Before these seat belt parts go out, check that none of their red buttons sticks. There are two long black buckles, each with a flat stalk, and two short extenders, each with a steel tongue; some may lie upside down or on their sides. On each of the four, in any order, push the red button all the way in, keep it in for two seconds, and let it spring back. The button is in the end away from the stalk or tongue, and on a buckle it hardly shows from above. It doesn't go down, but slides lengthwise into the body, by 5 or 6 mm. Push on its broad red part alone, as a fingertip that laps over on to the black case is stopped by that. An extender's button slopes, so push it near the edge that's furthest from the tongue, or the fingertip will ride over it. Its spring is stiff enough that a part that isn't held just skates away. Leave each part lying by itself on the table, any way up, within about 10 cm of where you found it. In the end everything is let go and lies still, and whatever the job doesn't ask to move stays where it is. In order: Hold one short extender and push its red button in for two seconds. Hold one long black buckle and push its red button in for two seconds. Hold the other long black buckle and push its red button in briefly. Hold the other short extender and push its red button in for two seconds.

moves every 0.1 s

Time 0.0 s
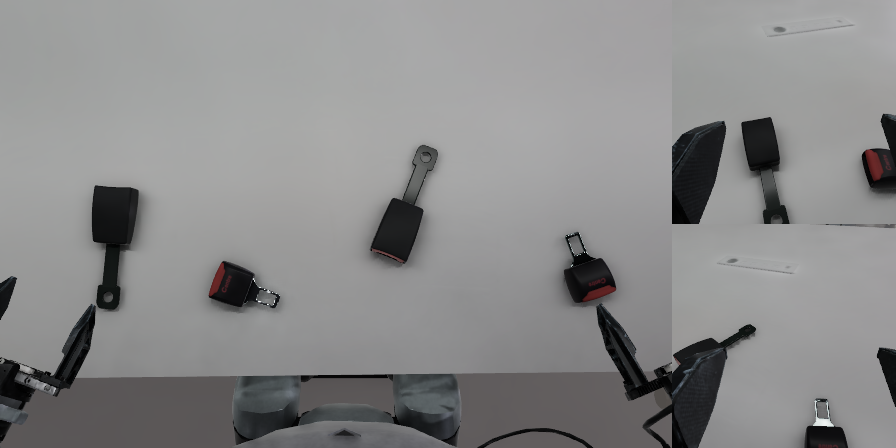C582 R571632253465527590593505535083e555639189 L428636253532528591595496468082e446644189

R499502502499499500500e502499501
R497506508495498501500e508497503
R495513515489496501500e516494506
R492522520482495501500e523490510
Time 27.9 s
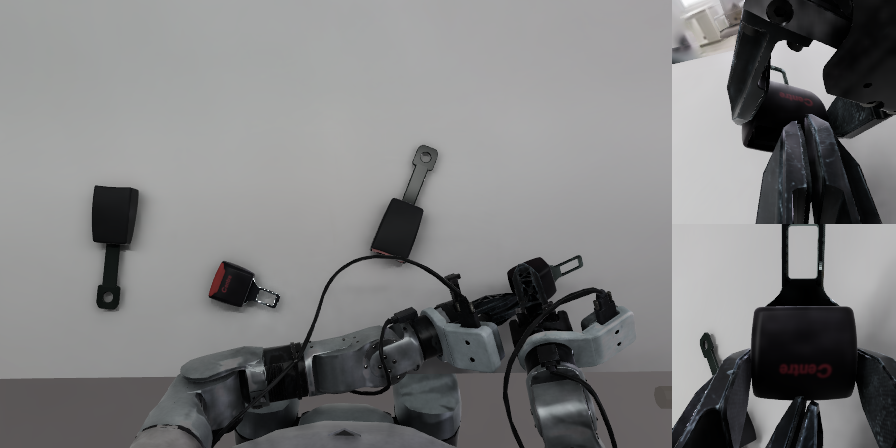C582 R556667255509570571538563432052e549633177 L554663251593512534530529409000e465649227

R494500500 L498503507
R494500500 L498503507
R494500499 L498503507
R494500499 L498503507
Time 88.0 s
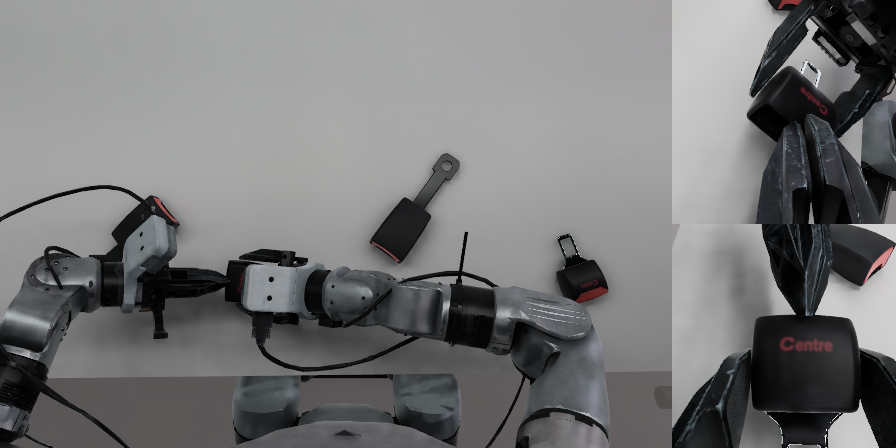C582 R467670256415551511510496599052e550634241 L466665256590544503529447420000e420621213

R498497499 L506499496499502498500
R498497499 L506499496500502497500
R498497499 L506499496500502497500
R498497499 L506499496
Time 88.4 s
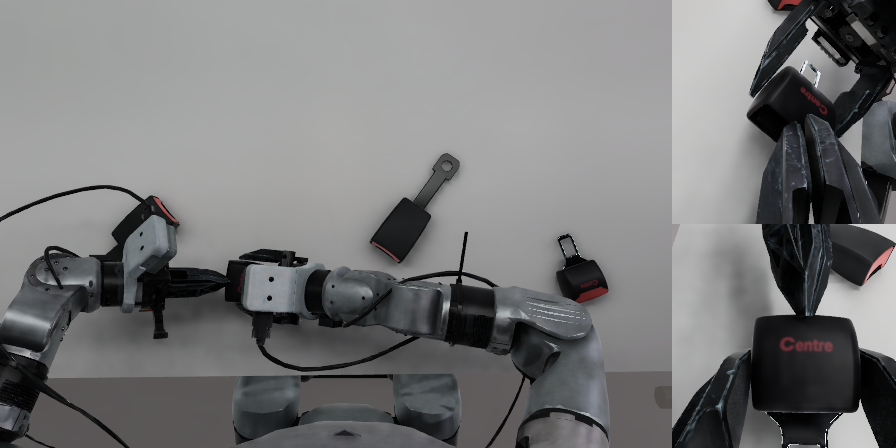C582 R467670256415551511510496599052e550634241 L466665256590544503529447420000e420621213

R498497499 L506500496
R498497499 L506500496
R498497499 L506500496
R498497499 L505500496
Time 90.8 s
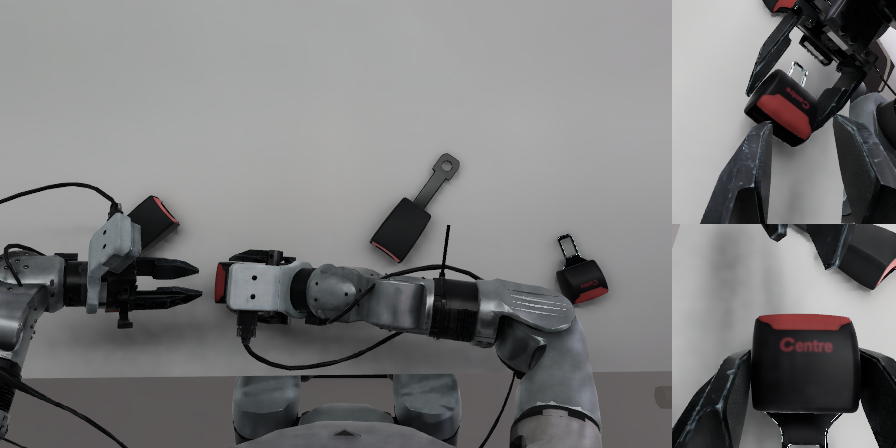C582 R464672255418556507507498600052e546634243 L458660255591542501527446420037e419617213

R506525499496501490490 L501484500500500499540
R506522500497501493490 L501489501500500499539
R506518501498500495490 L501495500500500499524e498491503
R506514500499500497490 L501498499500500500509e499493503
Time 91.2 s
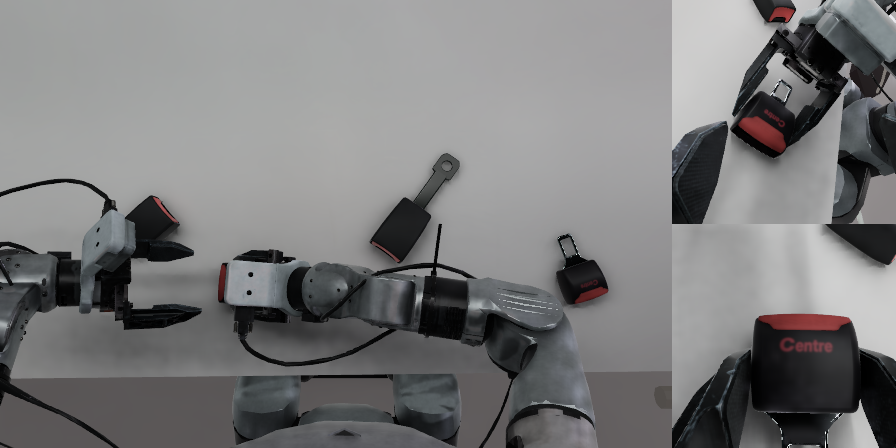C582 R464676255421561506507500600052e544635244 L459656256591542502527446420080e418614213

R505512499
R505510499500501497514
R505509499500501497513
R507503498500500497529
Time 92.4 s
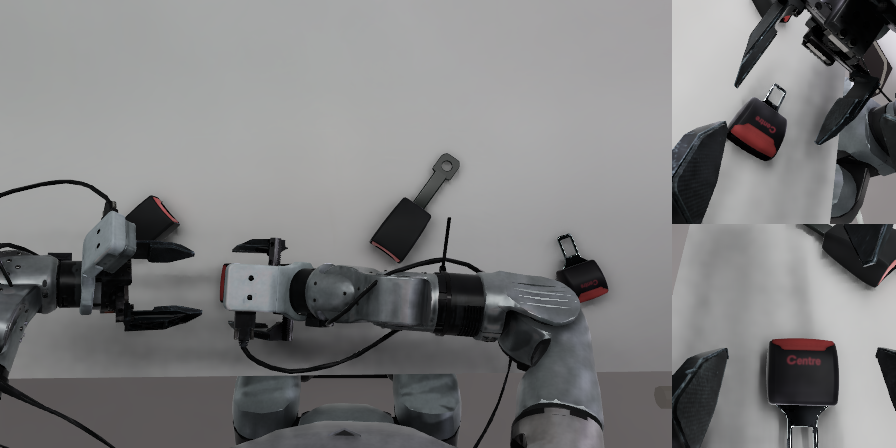C582 R466667254420560505506500600081e546632246 L459656255591542502527446420081e418613213

R506500502499501497500
R506502502499502497500 Le500495504
R506502502499502497500 Le500495504
R506501502499501496500
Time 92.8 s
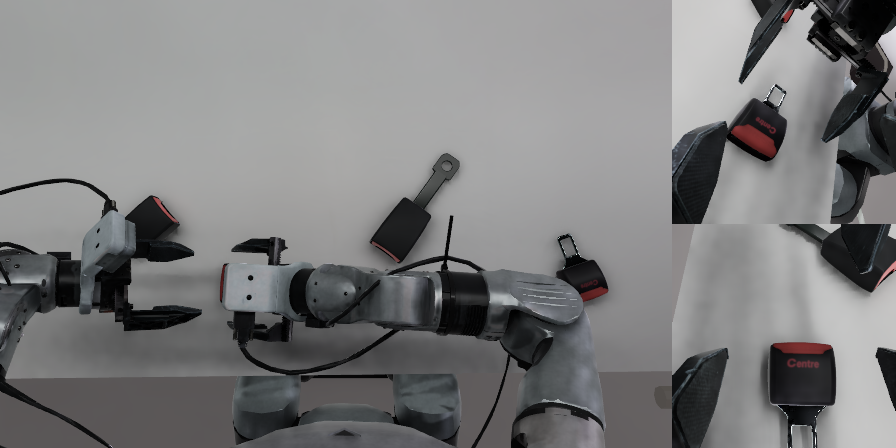C582 R466666254420560505506500600081e547631246 L459656255591542502526446420081e418612214

R506500502499501496500
R506500503500501497500
R506502502499501497500
R506504503500502497500
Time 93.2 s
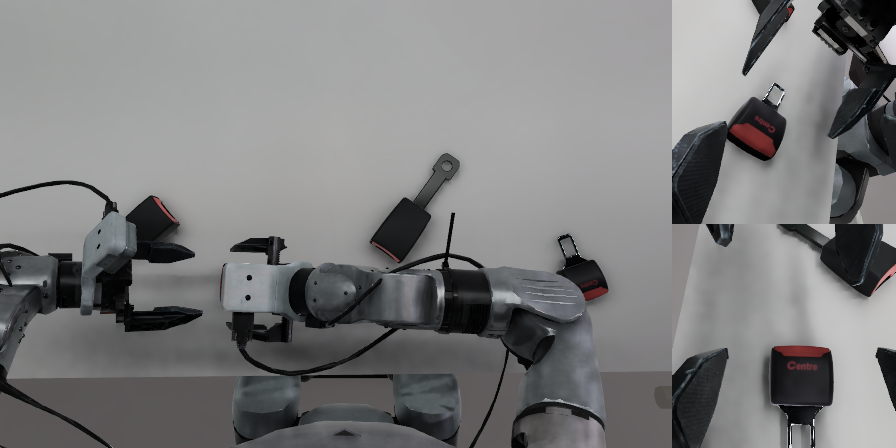C582 R466664254420560505506500600081e547630247 L459656255591542502526445420081e418612214

R506506503499502496500
R505506503499501497500
R506507502499501497500
R505506503500502497500
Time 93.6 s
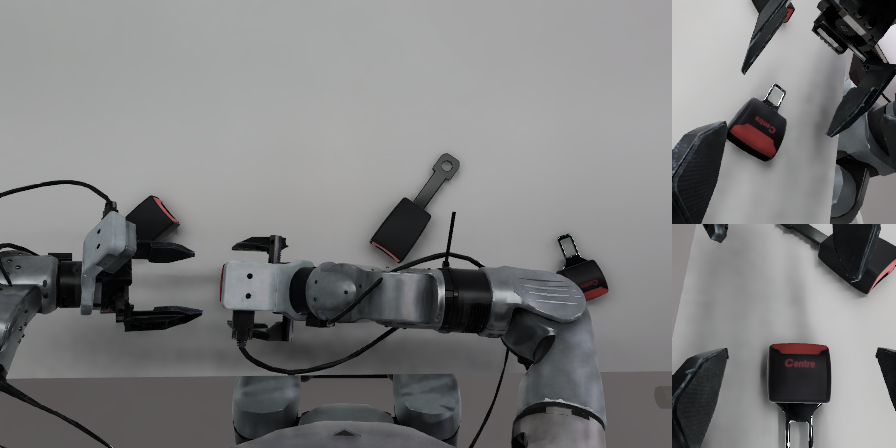C582 R466664254421561505507500600081e547630247 L459656255591542502526446420081e418612214

R504505502
R503504500
R501502499
hold
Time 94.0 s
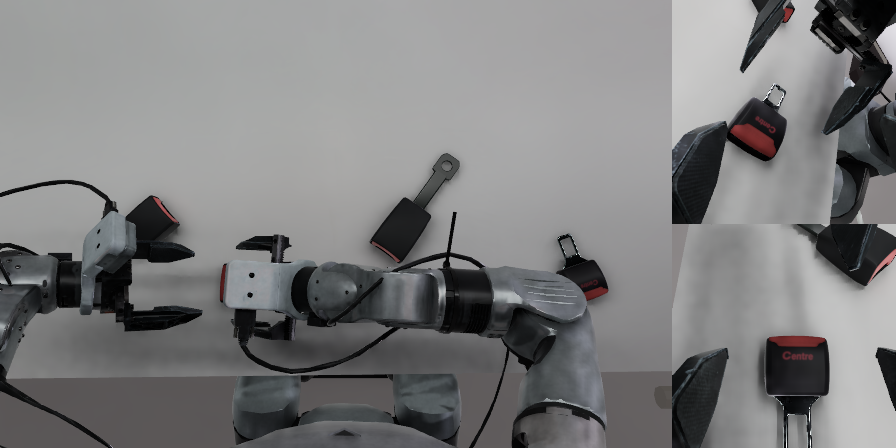C582 R467665255422562506507500600081e547630247 L459656255591542502527446420081e418612214

hold
hold
hold
hold
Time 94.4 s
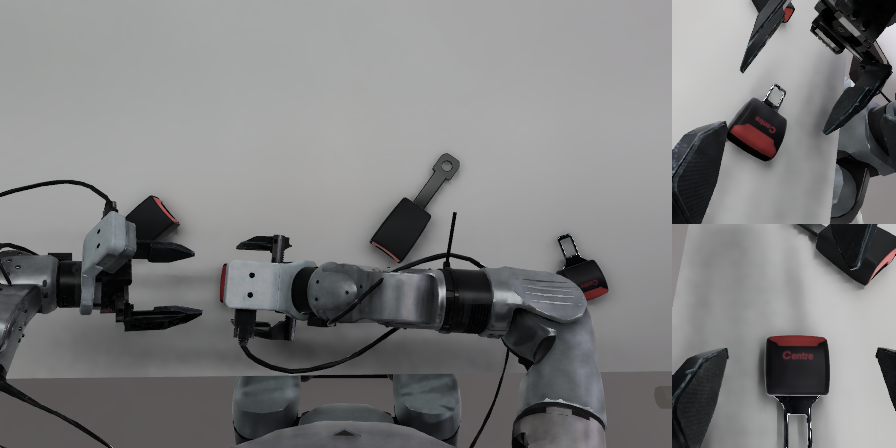C582 R467665255422562506508500600081e547630247 L459656255591542502527446420081e418612214

hold
hold
hold
hold
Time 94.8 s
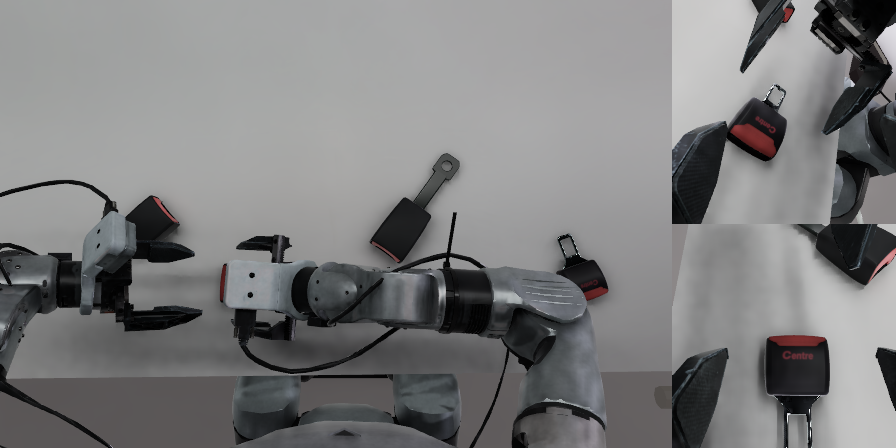C582 R467665255422562506508500600081e547630247 L459656255591542502527446420081e418612214

hold
hold
hold
hold
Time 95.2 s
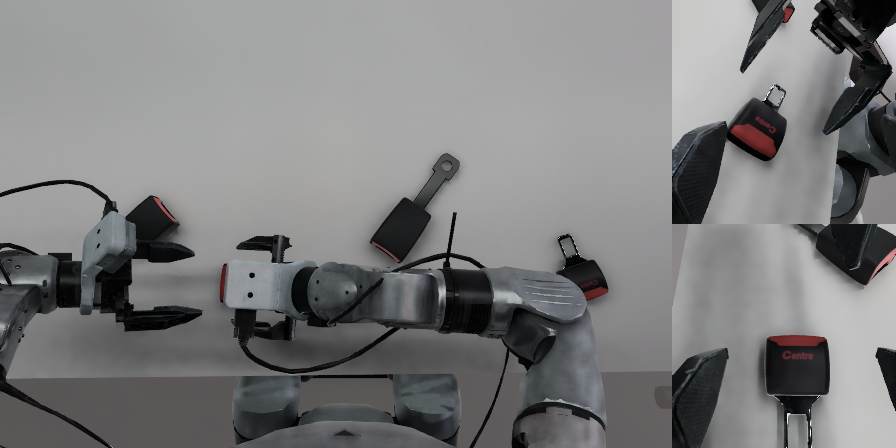C582 R467665255422562506508500600081e547630247 L459656255591542502527446420081e418612214

done
